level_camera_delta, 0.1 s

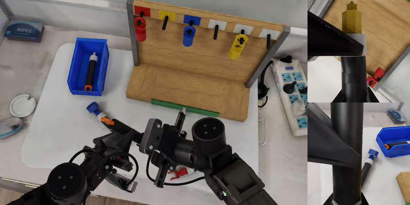R -24 622 180, -83 43 36, 35 -11 93, 26. L -59 582 187, 59 21 78, -69 63 36, 24. Camera 817, 0 91 41, 100 0 0

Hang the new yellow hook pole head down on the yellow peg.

R500500500500500500523 L500500500500500500476
